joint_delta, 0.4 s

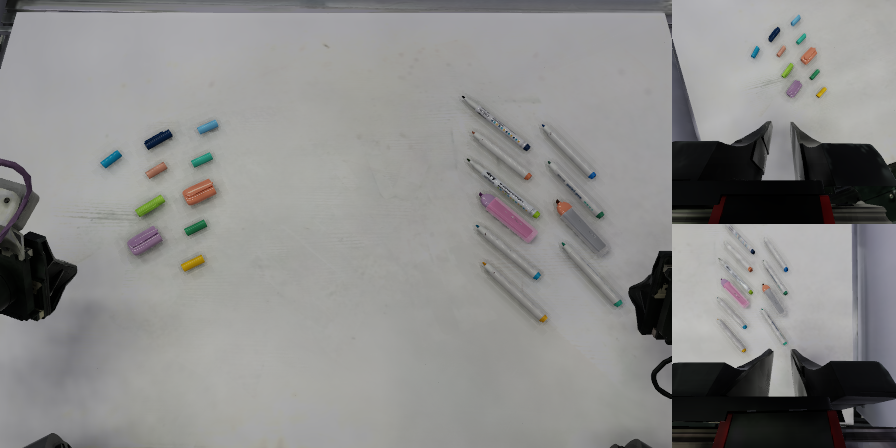R joints -31 46 27 -25 -26 -23, 229 -369 109, 77 4 -64, 4 -100 -2, 26. L joints 28 53 30 -25 37 31, 251 341 123, 76 -27 -59, -31 -95 3, 32. Camera 4 1 802, 41 1 -91, 1 -100 -1

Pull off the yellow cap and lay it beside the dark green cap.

R486505534521487511500 L551497528468502518501
